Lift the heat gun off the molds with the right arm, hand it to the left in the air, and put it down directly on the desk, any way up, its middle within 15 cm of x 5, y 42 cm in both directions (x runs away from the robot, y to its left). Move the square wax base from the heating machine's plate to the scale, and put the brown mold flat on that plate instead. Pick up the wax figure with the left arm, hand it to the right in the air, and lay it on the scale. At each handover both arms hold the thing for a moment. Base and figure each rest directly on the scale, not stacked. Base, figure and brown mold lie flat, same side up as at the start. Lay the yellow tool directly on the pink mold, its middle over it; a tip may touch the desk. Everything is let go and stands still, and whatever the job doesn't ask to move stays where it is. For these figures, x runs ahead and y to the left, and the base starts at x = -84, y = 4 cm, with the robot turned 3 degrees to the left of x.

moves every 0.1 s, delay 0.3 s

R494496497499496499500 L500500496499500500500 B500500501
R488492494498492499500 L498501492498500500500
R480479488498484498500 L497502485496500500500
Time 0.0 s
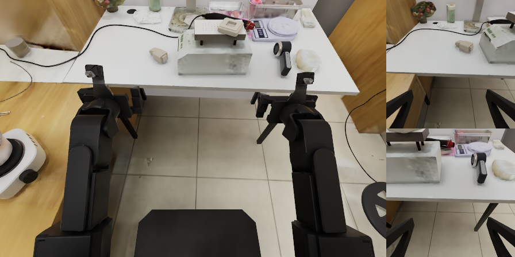C560 R561598338500538592600501500099e574607221 L447592339500533594600500500099e435607223

R471472482497478496500 L496504479494499500500
R468466480497476495500 L495505473493500500493
R464464480497474496500 L494503470493500500493
R463460482499474495500 L490503465491499501492
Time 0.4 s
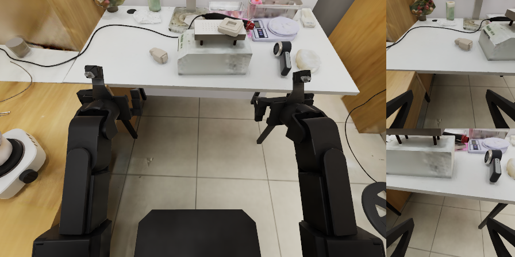C560 R555596334485545588599500517099e578606222 L447592336500537593600500500099e435607221

R464461482499474495500 L490503463491499500500
R462463480497473496500 L491501465492499500494
R464464481497474495500 L491502467492499501500
R466466483498475496500e526474553 L493501473494499500500
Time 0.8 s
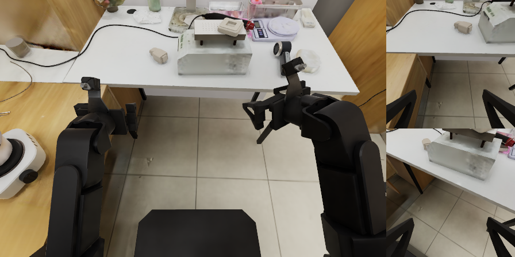C560 R540585324457555572586498552099e590601230 L447595324501549587600500499089e433605213

R467469483498476497500e526469554 L493500476495499500500
R479480486499482494500 L493501482496499500500
R483484491500488497500 L493500486497499500500
R488491494500493500500e508486517 L494500492
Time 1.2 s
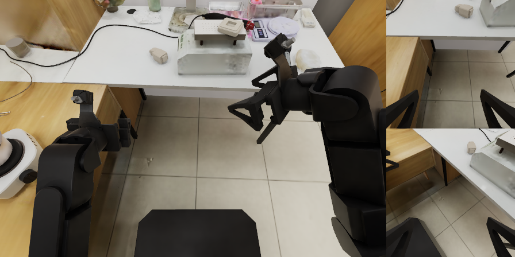C560 R524572314436563544557501582099e597594249 L445597312501559581600500498084e431603204

R492493499e508489510 L495499496
R500499498 L495500497
R499498499 L495500497
R498498498 L495500497
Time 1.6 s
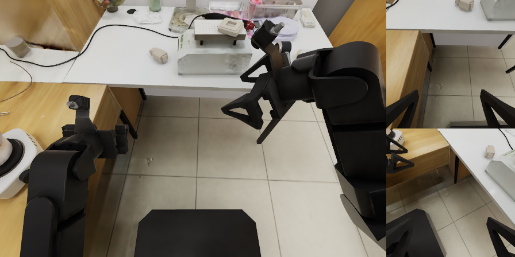C560 R520568312433564537549500587099e601588259 L445597309501560580600500498084e431602201

R498497498 L497500498
R499498499
R499498500
hold
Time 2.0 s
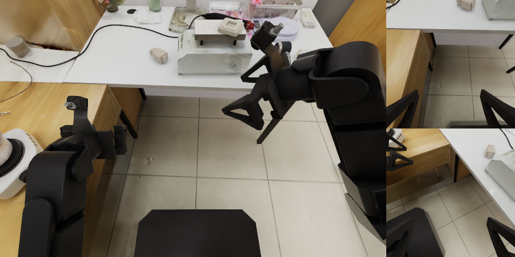C560 R520568312433565537548500588099e603587259 L444597309501561579600500499084e430602201

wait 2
B505499500
B510498500
B514497500
B518496500
B520495500
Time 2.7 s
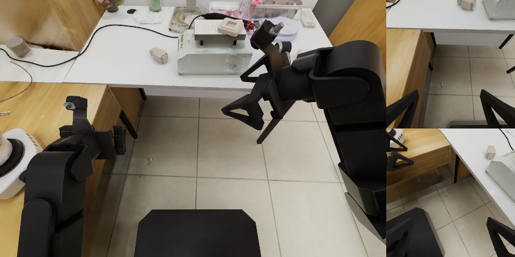C560 R519568312433564537548499588099e603587260 L444597309501561579600500499084e430602201

B520495500
B520495500
B520495500
B520495500
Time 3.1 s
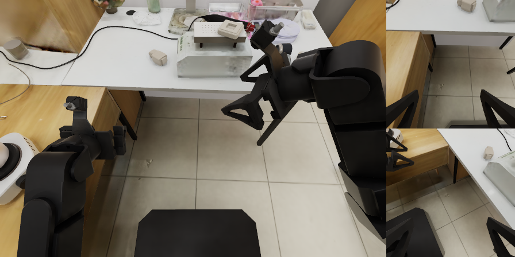C560 R524565308433564537548499588099e608585256 L448595305500561579600500500084e435600197

B520495500
B520495500
B520495500
B520495500
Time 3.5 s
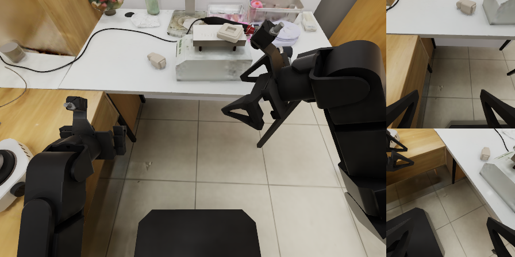C560 R520568311433564537548499588099e603587258 L444597307501561579600500499084e430602200

B520495500
B520495500
B520495500
B520495500
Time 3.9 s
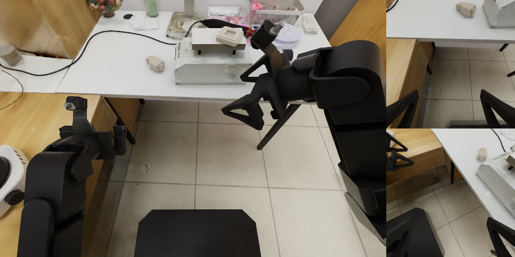C560 R522567315433564537548499588099e605587262 L447597311501561579600500499084e432602204

B521495500
B521495500
B521495500
B520495500
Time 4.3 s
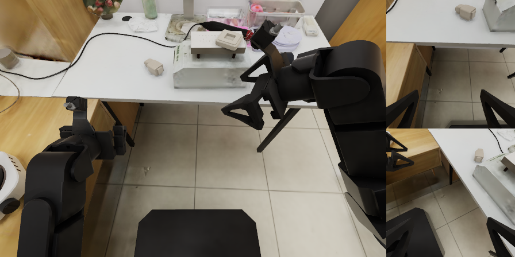C560 R520568315433564537548499588099e603587262 L444597311501561579600500499084e431602203

B520495500
B520495500
B520495500
B520495500
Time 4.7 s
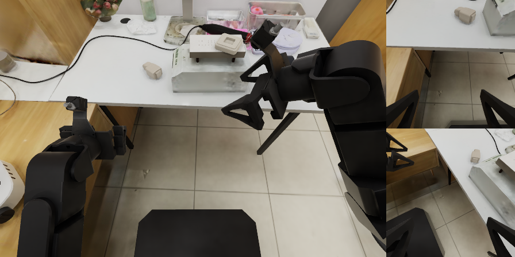C560 R521569313433564537547499588099e605588261 L445598309500561579600500500084e432604201

B520495500
B520495500
B520495500
B520494500
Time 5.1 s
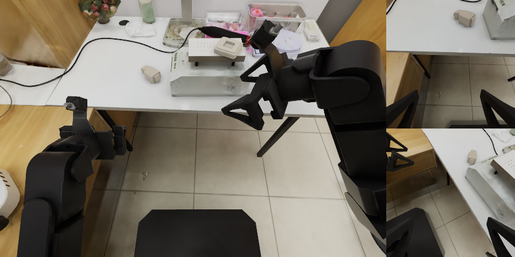C560 R524573313433564537548499588099e607592261 L448602310501561579600500499084e435607202

B520494500
B520494500
B520495500
B520495500
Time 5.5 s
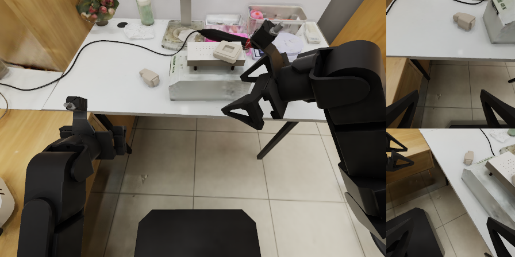C560 R520573312433564537547499588099e603593260 L444603308500561579600500500084e431608200

B520495500
B521495500
B521495500
B521495500
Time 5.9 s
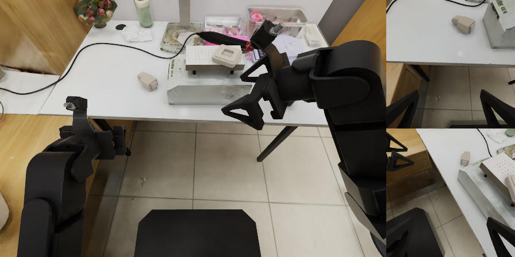C561 R517567311433564537548499588099e601586259 L442597308500561579600500500084e428602200

B520495500
B520495500
B520495500
B520495500
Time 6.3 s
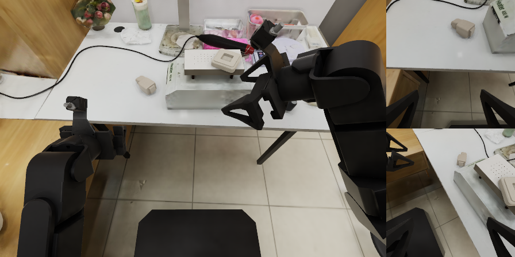C561 R521570309433564537547499588099e605589257 L445599305500561579600500500084e432604198

B520495500
B520495500
B520495500
B520495500
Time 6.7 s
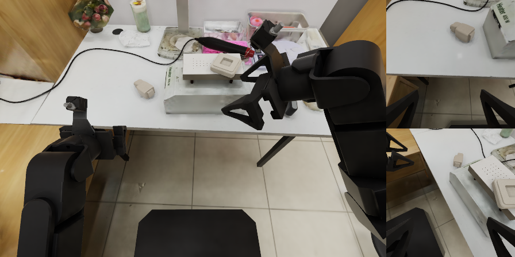C559 R522569312433564537548499588099e605588260 L446598308500561579600500500084e433603200

B520495500
B520495500
B520495500
B520495500
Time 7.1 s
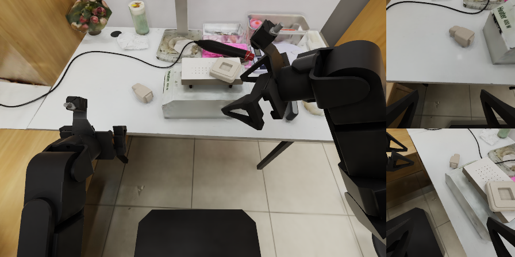C560 R521571312433564537548499588099e604590260 L445600309501561579600500499084e432606201

B520495500
B520495500
B520495500
B520495500
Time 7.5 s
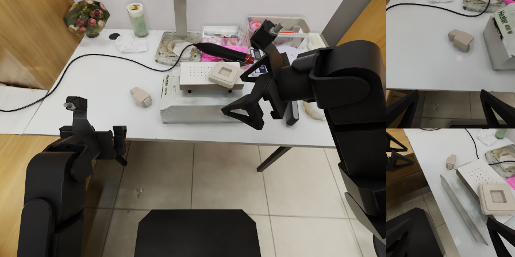C560 R520569312433564537548499588099e603588260 L444598308500561579600500500084e431603201

B521495500
B521494500
B521494500
B520494500
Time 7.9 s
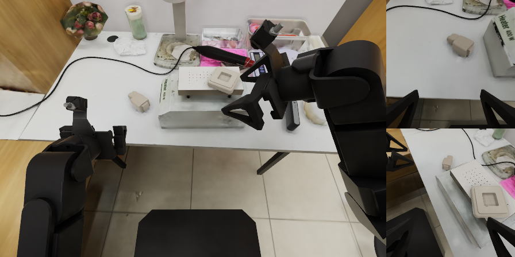C559 R519571314433564537548499588099e603590262 L444600311501561579600500499084e430605203

B520495500
B520495500
B520495500
B520495500
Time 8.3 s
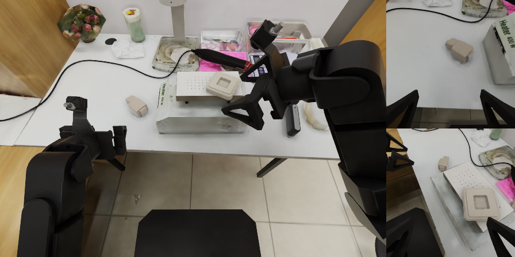C560 R523570311433564536547499588099e607589260 L448599307500561579600500500084e435604199

B520495500
B520495500
B520495500
B520495500
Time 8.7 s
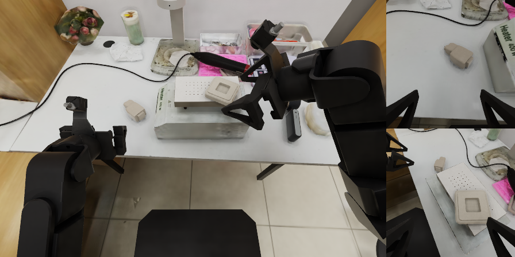C559 R522568312433564537548499588099e605587259 L446597308501561579600500499084e432602201

B520495500
B520495500
B520495500
B520495500
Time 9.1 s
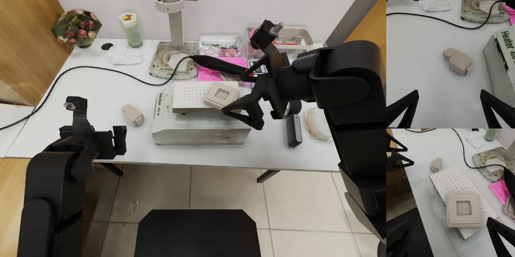C560 R521570311433564537548499588099e604589258 L445599307501561579600500499084e432604199

B516496500
B511497500
B506497500
hold
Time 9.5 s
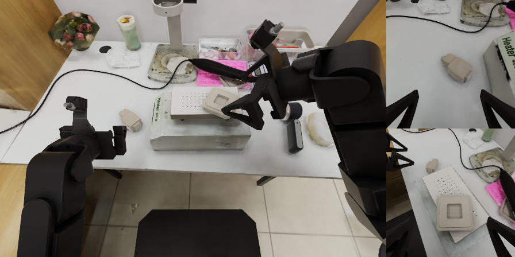C560 R521570312433564537547499588099e605589259 L445599308500561579600500500084e432604200

hold
hold
hold
R496506502
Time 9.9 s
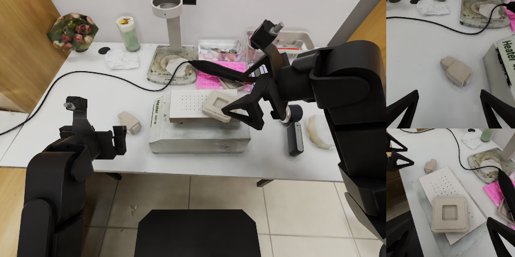C560 R521569312433564538549499587099e604588258 L446598309501561579600500498084e431603201

R492513503
R488521504e507494502
R485527504497500500500e508493503
R493529502497499497500
R496521505
R496519503
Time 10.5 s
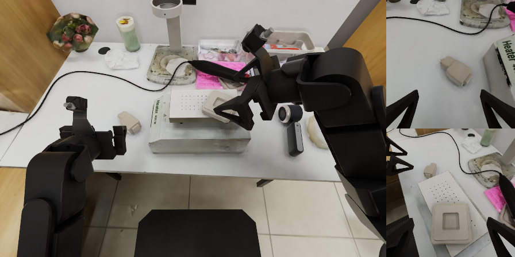C560 R517572313432562539548499588099e604587259 L445598309501561579600500498084e431603201

R496522500497501499500e504498497
R497516499e504497499
R501511499498500498500
R502505501
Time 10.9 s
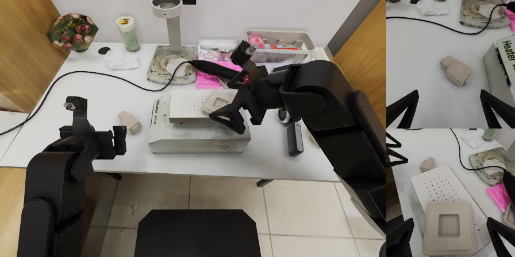C560 R515578315432563539548498588099e606586259 L445598309501561579600500498084e431603201

R501504501
R501503501499501500460
R501503501499501500460
R501503501499500500470
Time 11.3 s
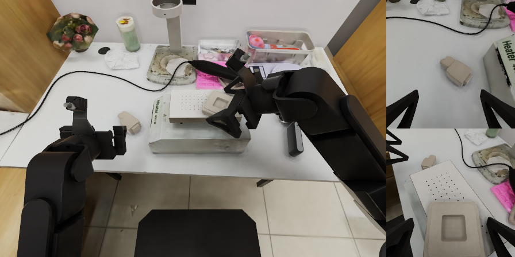C560 R515581314433564537548499588099e607586259 L445598309501561579600500498084e431603201

R500503500499500500485
R501503500499500499486
R500502500499500500486
R501491500
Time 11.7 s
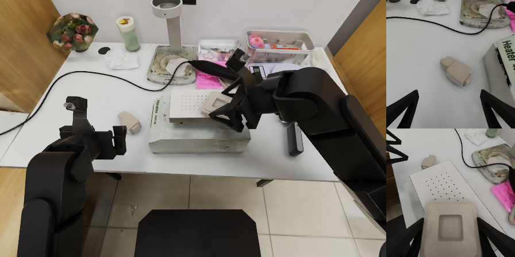C560 R515581314432564537548499588070e607586259 L445598309501561579600500498084e431603201

R501480500
R499470500
R497462500504499501490e504481526
R494466499506498502490e505483521
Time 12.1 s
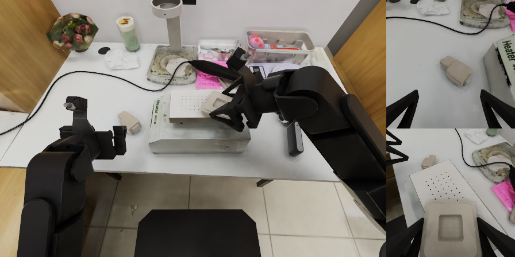C560 R515581314433565536548501587070e607585260 L445598309501561579600500498084e431603201

R495480496506496500490
R497493494502498501490
R497494494
R498494494
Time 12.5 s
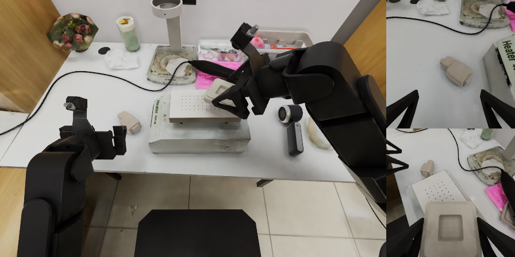C560 R516572316434565538550501587070e608581266 L445598309501561579600500498084e431603201

R497494494502498500490
R498495495
R499496498
R500498499
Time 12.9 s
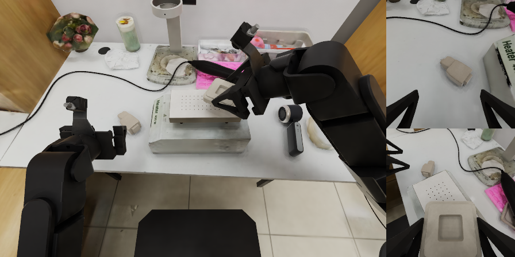C560 R515572315434565537549500587069e608581266 L445598309501561579600500498084e431603201

hold
hold
hold
hold
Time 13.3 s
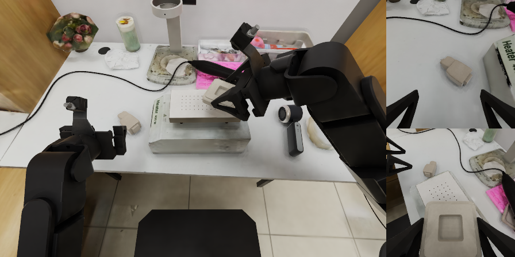C560 R515571314433565537549500587069e608580266 L445598309501561579600500498084e430603201

R509500506 L500501502500505500500
R517500511 L500501503500510500500
R536502524 L493501506500516503500
R549502535500503500490e538468488 L493503510500521502500
R562505544500506499490e540464486 L489504513501524503500
R567506545499506497490 L489503515501526502500
R563507546498505499490 L486506515500525503500
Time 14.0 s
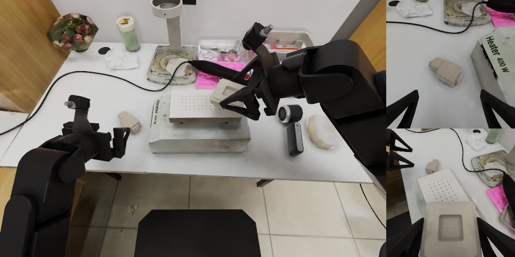C560 R521571316430563534544500590069e615576263 L448598309520561577597497478084e420599203

R561507548499505500490 L487506516501525502500
R562512550499514500490 L491507515500526501500
R563515550499521500490 L492510514498527501500
R558520544499525500490 L492509515498526501500
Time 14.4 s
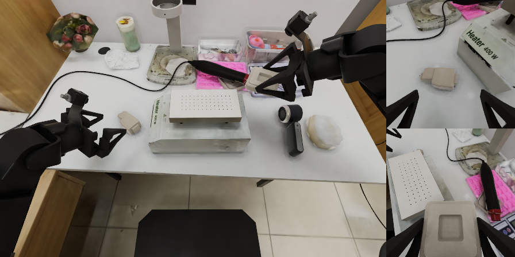C560 R543573329431565534543499590069e627564258 L448598313548560564580499440084e398587212

R556525543498529501490 L490509516499525501500
R552531538497529502490 L492509515499526499500
R550531539498528501490e487521499 L492509516498525499500
R544531539499527502490e482523506 L492508518497525500500
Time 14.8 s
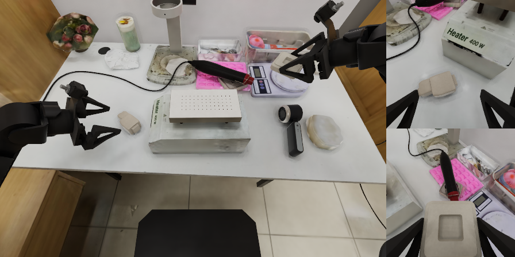C560 R568579349447564555570497571069e629562256 L447599317573559535543501410084e385575232

R542532539499528504490 L493506517498525500500
R540540533497524503490 L496506518498524498500
R537542530498521503490 L499508516497525498500
R522542518498513502490 L493500507497532500500e500412573
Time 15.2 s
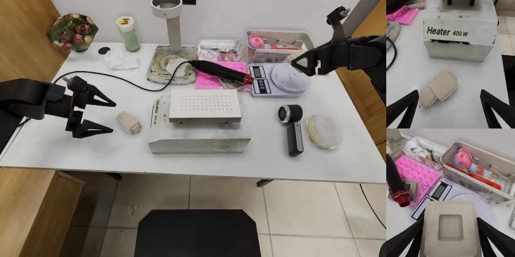C560 R587589365473564572592497538069e625568256 L444600320580560502501502400084e384565254

R507538507498505502490 L486497510500536502500e515410578
R503530502 L489494506499539501500e529421574
R503528500 L483502503498539504500e539438565
R502520499 L487504501496532505500e539457551
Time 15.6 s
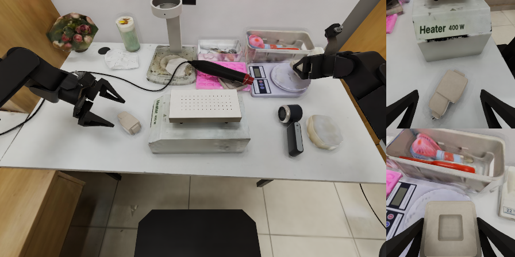C560 R597602373485563577598499520069e620572259 L448603327580556480474503403084e388548276

R500514499 L491503503496521505500e532473536
R498510499 L494503503498508504500
R498509499 L494504499
R498509499499500500532 L495503498
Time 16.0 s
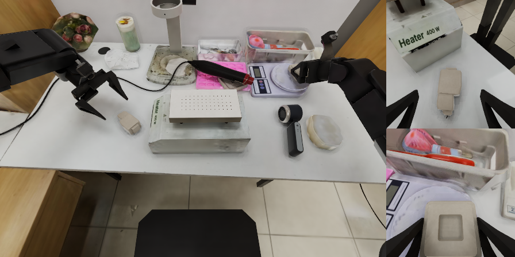C560 R598607373485563576598499520069e619573260 L445602328566557451439502421084e396532293

R498509499499500500532 L496502499
R498508498498500501523 L496502499
R500506498498500500505 L496502499
R501504499 L498501499
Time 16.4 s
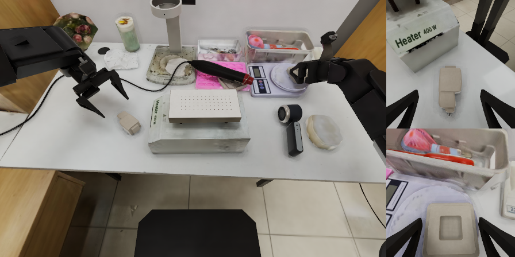C560 R598607373485563576598499520095e619574260 L444603329563558448436501423084e400529296

R500502499
hold
hold
hold
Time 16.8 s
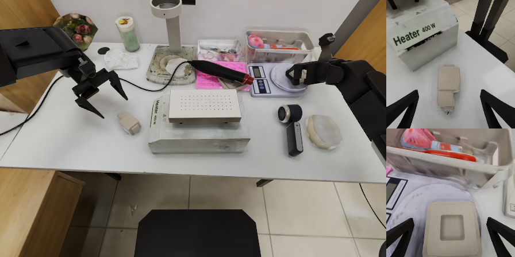C560 R598608373485564575598499520099e619574260 L444603328563558448436500423084e400529296

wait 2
R501490498 L505507496
R501479497 L510513493
R501468498 L514520490
R504461499504500500500 L518520489500502498500e507508504
R504467500504499500500 L518517493501502498500e510505507
R500475500504498500500 L510518495501503501500
